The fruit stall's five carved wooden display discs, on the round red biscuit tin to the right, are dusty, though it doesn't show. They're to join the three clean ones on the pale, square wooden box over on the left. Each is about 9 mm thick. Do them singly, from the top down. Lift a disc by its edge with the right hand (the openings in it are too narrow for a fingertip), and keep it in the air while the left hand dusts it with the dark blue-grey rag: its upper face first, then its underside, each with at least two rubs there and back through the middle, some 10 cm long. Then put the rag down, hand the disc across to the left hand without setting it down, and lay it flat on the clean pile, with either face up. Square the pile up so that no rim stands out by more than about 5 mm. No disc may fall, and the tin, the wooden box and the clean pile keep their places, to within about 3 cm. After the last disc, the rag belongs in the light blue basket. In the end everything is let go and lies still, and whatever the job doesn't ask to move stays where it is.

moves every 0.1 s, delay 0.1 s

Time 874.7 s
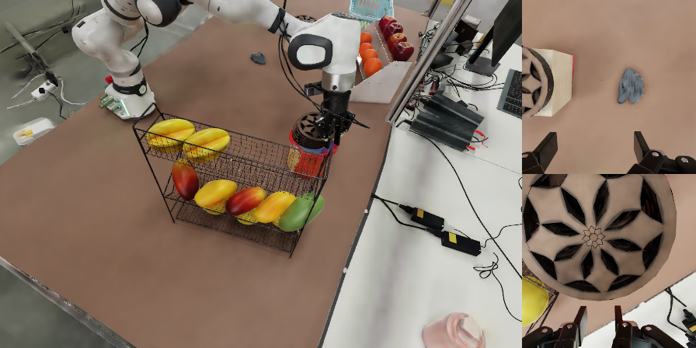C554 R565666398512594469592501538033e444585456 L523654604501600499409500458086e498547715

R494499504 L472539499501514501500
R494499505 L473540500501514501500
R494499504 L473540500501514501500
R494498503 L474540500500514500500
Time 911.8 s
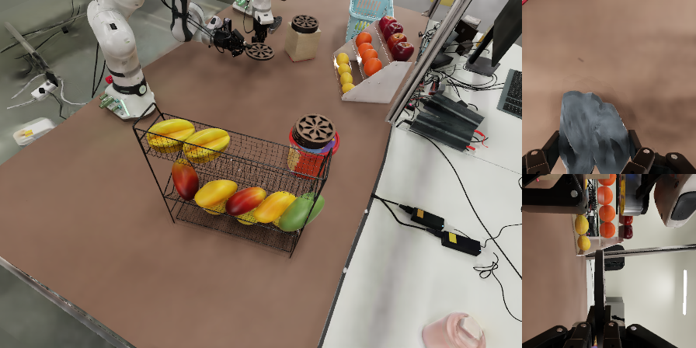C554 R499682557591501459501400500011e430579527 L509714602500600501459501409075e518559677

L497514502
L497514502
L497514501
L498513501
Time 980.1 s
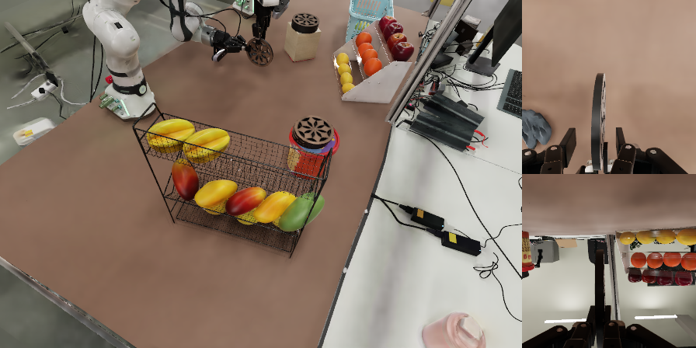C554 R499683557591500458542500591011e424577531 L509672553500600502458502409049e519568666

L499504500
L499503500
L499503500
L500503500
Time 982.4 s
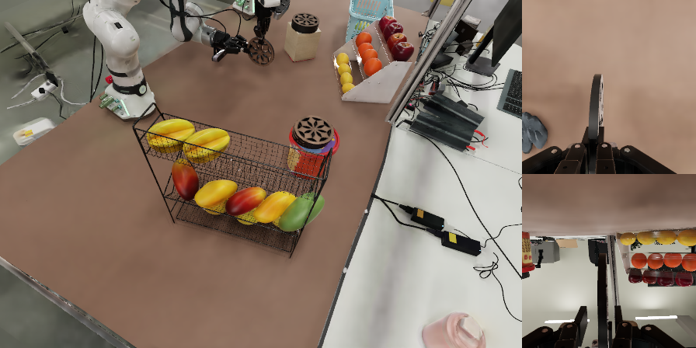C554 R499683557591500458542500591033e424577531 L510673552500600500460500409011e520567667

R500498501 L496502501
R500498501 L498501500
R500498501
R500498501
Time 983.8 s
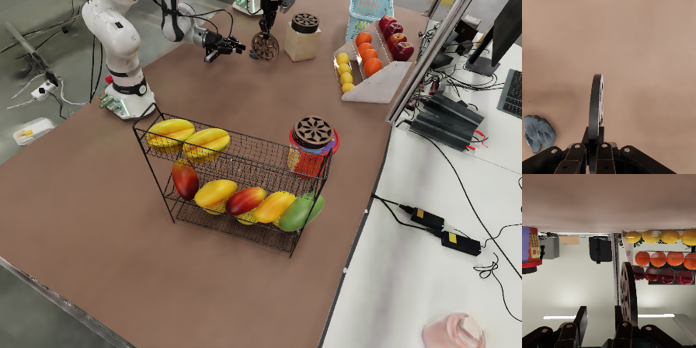C554 R490681550591498458542503591033e420573530 L516665555499600499459499409011e520564671

R502487449507502504500 L511478533
R507489450510504507500 L510479535
R511490453511504508500 L509480534
R516489454512505509500 L508482534504502495490
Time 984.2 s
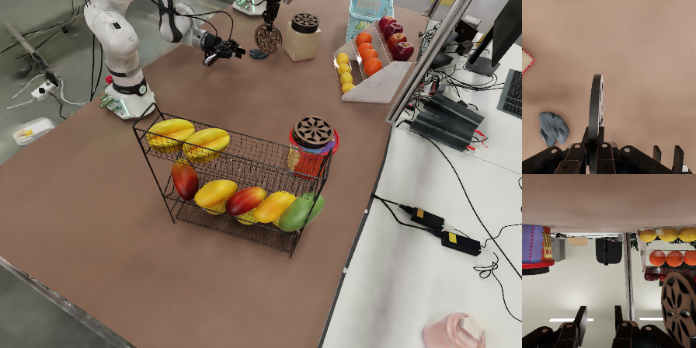C554 R491678536589503455545501589033e418566522 L519660562499600499459499409011e519559678

R518490455513505509500 L507483533506504492490
R519491459512505509500 L505485529507505490490
R520490460511504509500 L506486526509507487490
R522490460510503509500 L508487524511508485490
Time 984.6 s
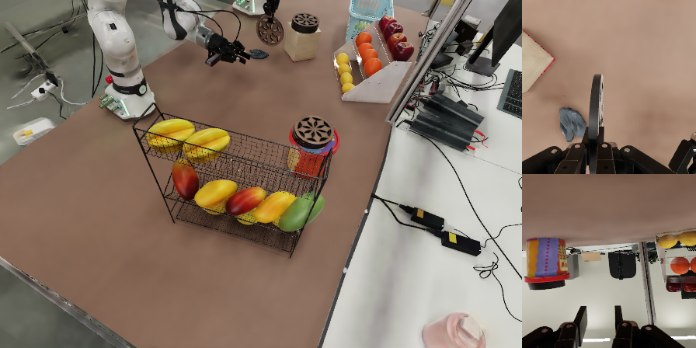C554 R497676523584515448553495585033e413558511 L520655570504600506455507411011e517556682

R521491463509503509500 L508488521511507485490
R521491462510503509500 L508486517511507484490
R521491462510503510500 L509484515511507483490
R520491464509503509500 L509483513510506484490
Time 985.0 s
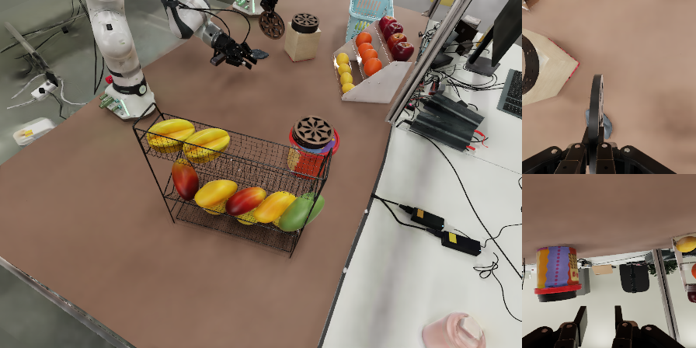C554 R504674511579527445558492581033e407553503 L520653578518597516449524417010e514556683

R521491462509503509500 L509483512510506484490
R521491462510503509500 L509484511510506483490
R520492465510503509500 L509485510510506484490
R522491464510503508500 L508485509510506483490
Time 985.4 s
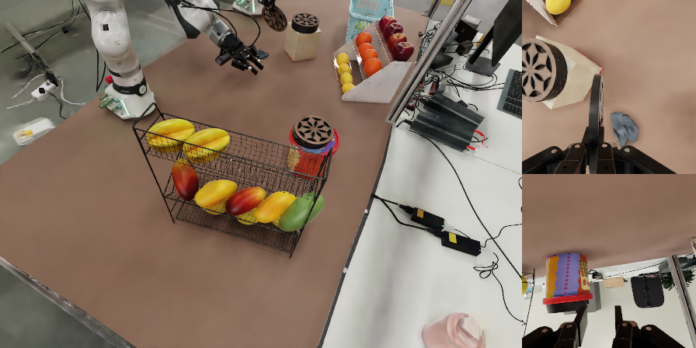C554 R509673498573538443564490576033e403551496 L522649584533591525447539425010e512556682

R525490465510503508500 L508486509510506483490
R525491467509503508500 L508487507510506484490
R526492465510503509500 L507486507510506484490
R526493464510504509500 L508486508510506484490
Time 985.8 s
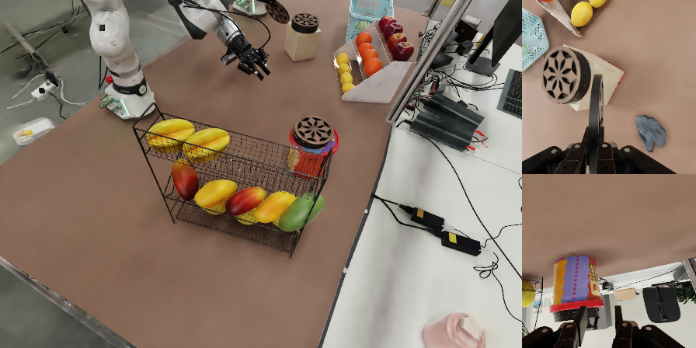C554 R516670487567548443569489572033e400549491 L523646590547583532448554434010e510556681

R523494466510504509500 L508486507510507484490
R524493466511505509500 L509486507510507484490
R524493466511505509500 L510487508511508484490
R524494467511505508500 L511488508511508484490
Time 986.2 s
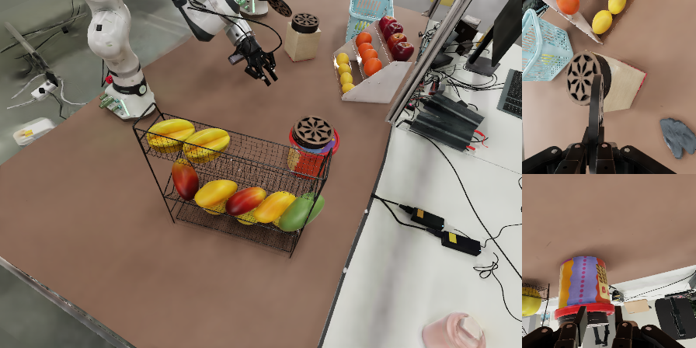C554 R522668475559558444574489566033e401549488 L524643595559572536453568443010e508557679

R526495466511505508500 L513491509511508484490
R527497465511505509500 L515494510511509484490
R528499467510504509500 L516496510511509484490
R530499466511504509500 L518498509511509484490
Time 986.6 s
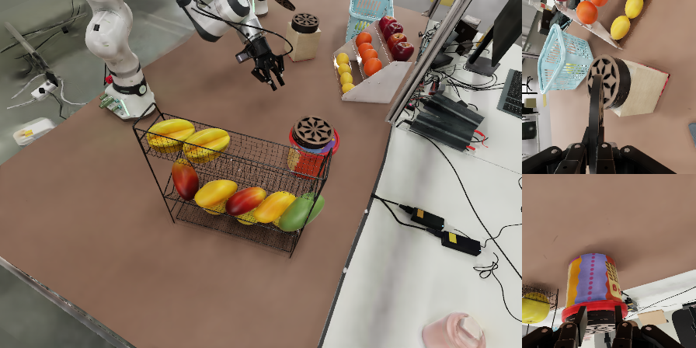C554 R527664463550567445579490560033e403550485 L527642599570560539458579455010e507558678

R532500465511504508500 L519500508511509483490
R531500466510504507500 L519501506511509483490
R533499465510504507500 L519503503511510483490
R534499464511504508500 L519505501512510483490
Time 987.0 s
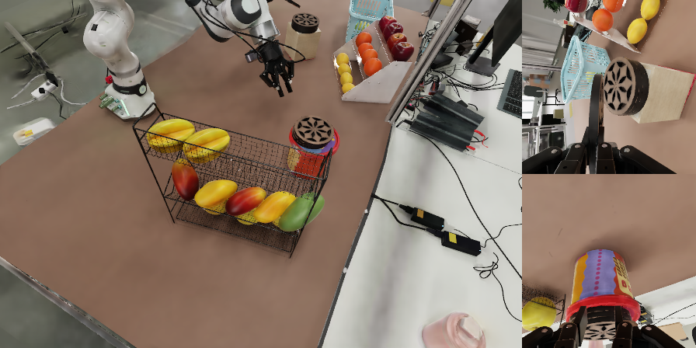C554 R533663452540576448584492554033e407551483 L532644603580545540466588467010e506559675

R533499465510504507500 L518505500511509484490
R535498463510504507500 L519506499511509483490
R534498460509505507500 L520506498511510483490
R532498462508505507500 L519505497511510483490
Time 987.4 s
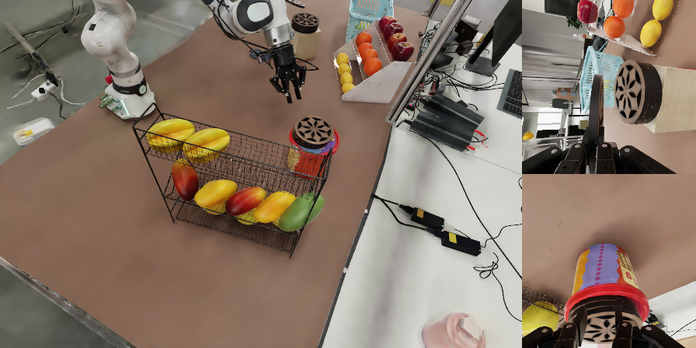C554 R540661442532584455587493548033e414554480 L537647605588530537476595480010e506562672

R533497461508505508500 L518505497512510483490
R533498462509505508500 L517504497511510483490
R532498465509505508500 L515504496511509484490
R527500474507503506500 L511501495508507487490
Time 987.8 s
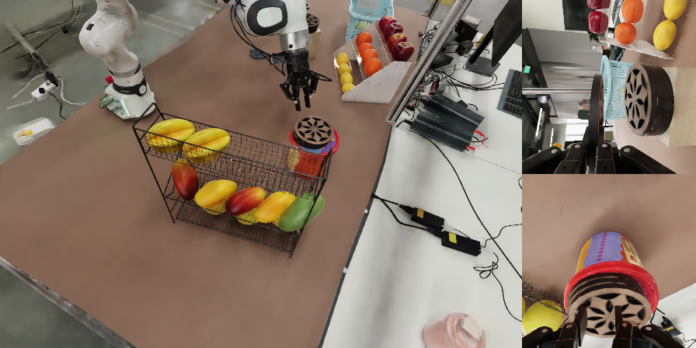C554 R546659430522589460590496542033e421558477 L542651606593514533488599492010e506565668

R525501478506503505500 L510500494506506490490
R522502482505503504500 L510499494504505492490
R520502483505502504500 L510498494502505493490
R518501484505502503500 L509498494502505493490
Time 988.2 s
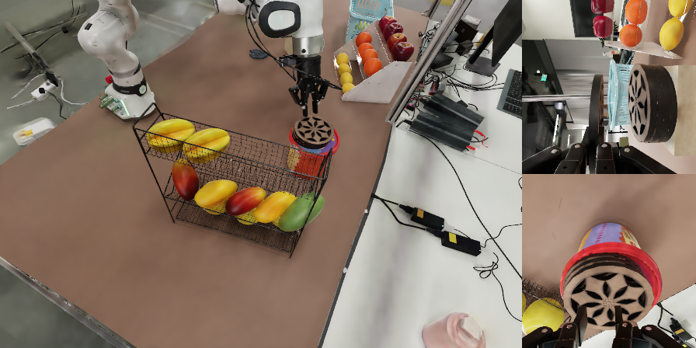C554 R550658424517591463592499539033e427562474 L545653607595507531493600498010e506567665

R516501486505502503500 L508498494502504494490
R515501488504502503500 L507499493501504494490
R514501490504501502500 L506499493501504495490
R514502491504501502500 L506499493501504495490
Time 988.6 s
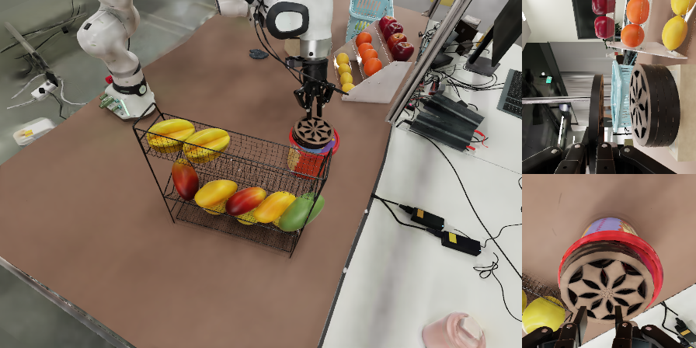C554 R553658420514592464593501537033e431565472 L546654607595505530495600500010e506568665

R513502491504501502500 L506499493501504495490
R511502491504501502500 L506498492500504495490
R510502494504500501500 L504498492500504495490
R508503496503500500500 L503497492500504496490
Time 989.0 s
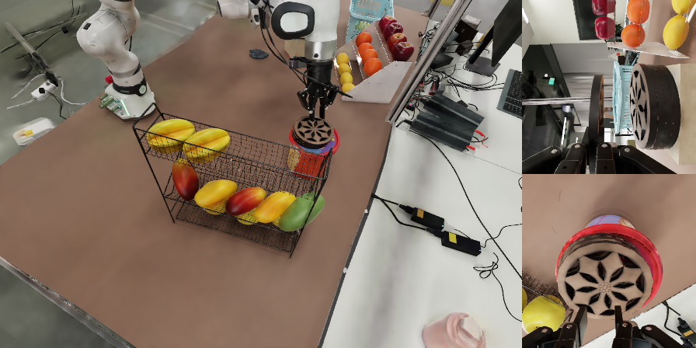C554 R555657418512593466593502536033e433567471 L548655608595503530496600501010e506568664

R507503498 L502496492499503496490
R506503499 L502496491499503496490
R505502499 L502496491499503496490
R505502499 L501497493499503497490
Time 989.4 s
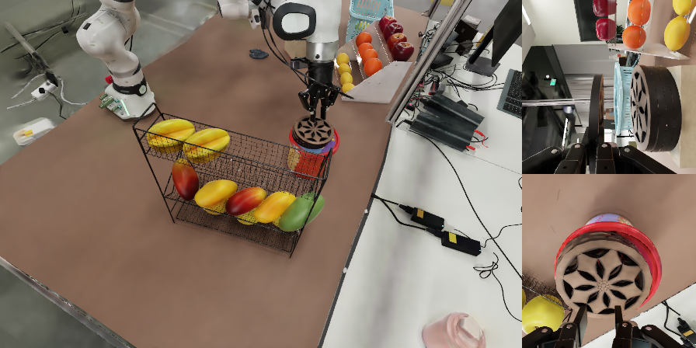C554 R555658418512593466593501536033e434568470 L548654607596502528497600501010e506568664

R504502498 L499498495499502497490
R503502499 L499499498
R502501499
hold
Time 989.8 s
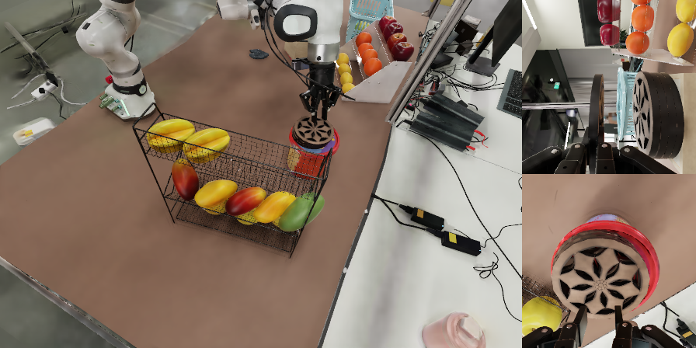C554 R556658417512594468593500536033e435568470 L548654606597500526500600501010e505569663

hold
hold
hold
hold
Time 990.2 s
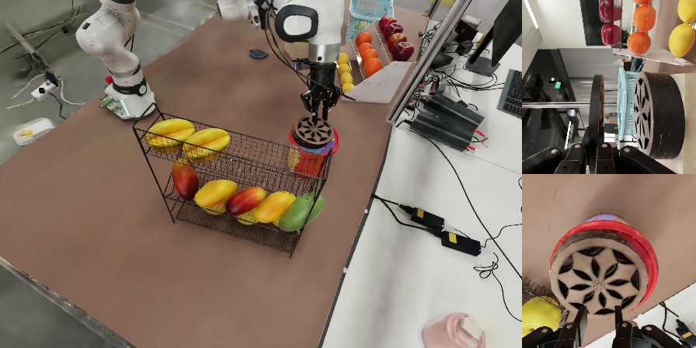C554 R557658418512594468593500537033e435569469 L548654606596500526500600500010e505569663

hold
R503502489 L500515499
R507505477 L500529498
R511507466 L500539498
R514510459 L500544496
R513509469 L500534495
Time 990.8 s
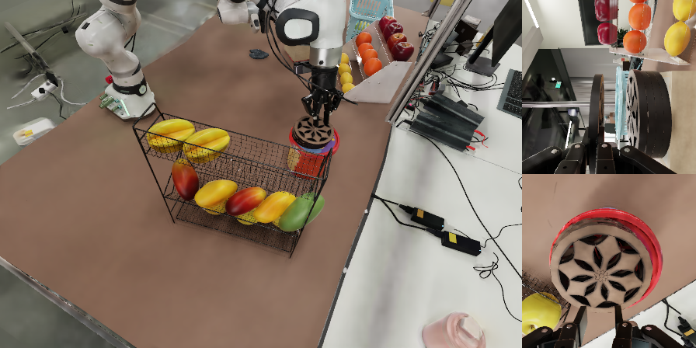C554 R558659410512594468593501537033e437571467 L548661607596499526501600501010e506572660

R514509473 L499524493
R514508477 L499515493
R513507479 L499510493
R510505484 L499507493
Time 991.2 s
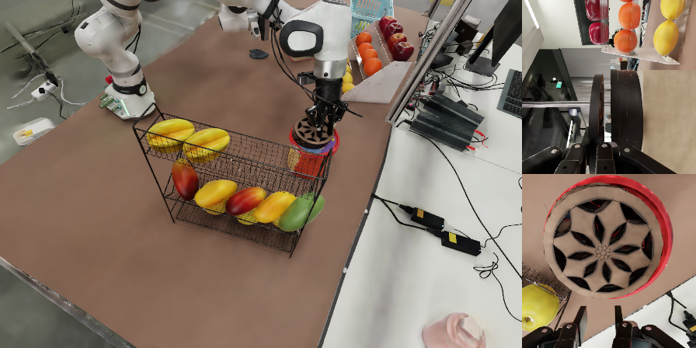C554 R560662403512594468593501537033e440576463 L549667607596498527502600501010e506576656

R509506486 L499506494
R508507488 L499505495
R508507489 L499505495
R507507490 L499505495
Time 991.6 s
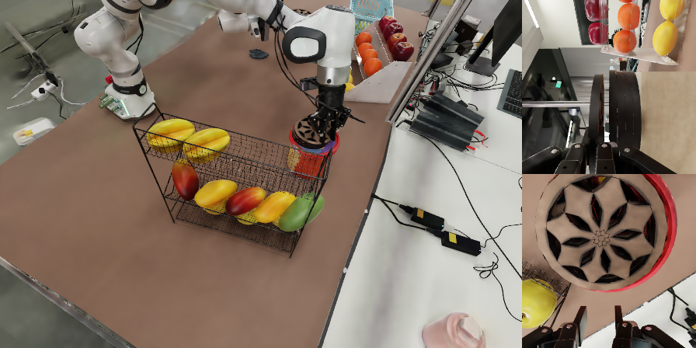C554 R562663399512594468593501537033e442579461 L549667606596498527502600501010e506577656

R506507490 L499505496
R506506490 L499504497
R506506491 L500503498
R505505492
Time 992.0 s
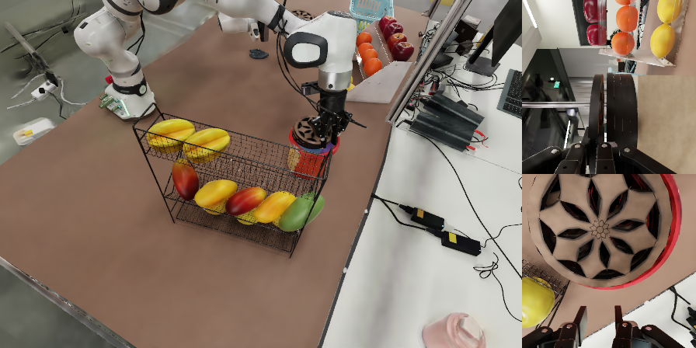C554 R563665397512594468593501536033e444582460 L548668605596499526501600500010e506577656

R504503495
R503502497
R503500498
R502500499
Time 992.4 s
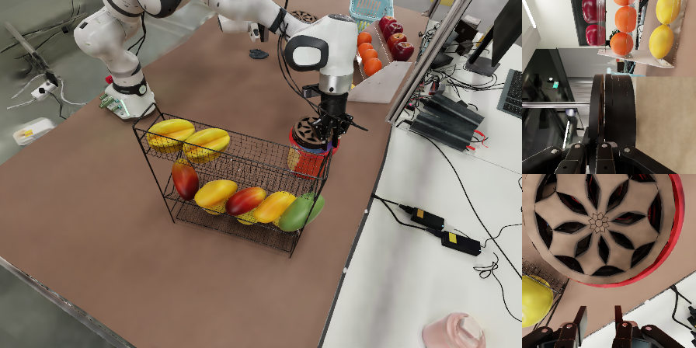C554 R563666396512594468593500536033e444583459 L548668605596500526500600500010e506577656

R502500499
hold
hold
hold
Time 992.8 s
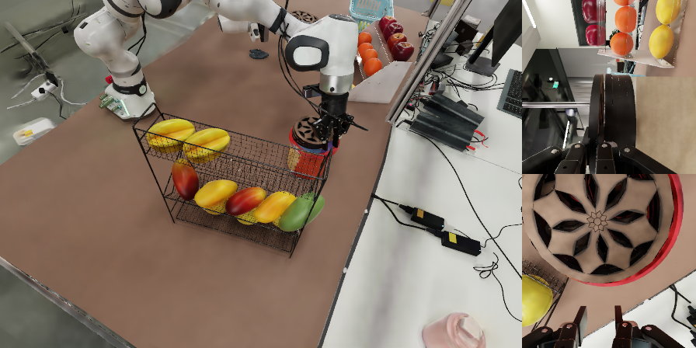C554 R564666396512594468593500537033e445583459 L548668605596500526500600500010e506577656

hold
hold
hold
L499500501501500501522
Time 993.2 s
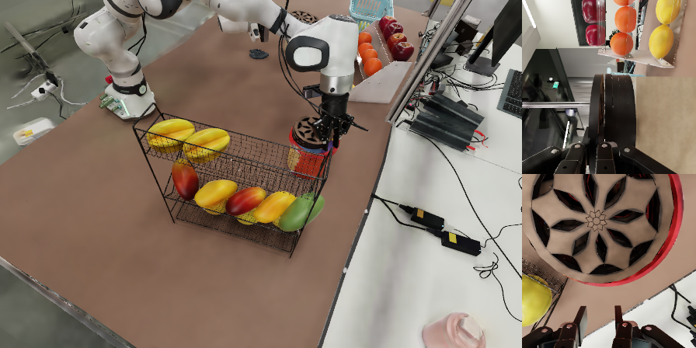C554 R564666395512594468593500537033e445584459 L548668605596500526500600500010e506577656

L499500501501500501522
L500500501500499501522
L500500501500499500513
L500500501
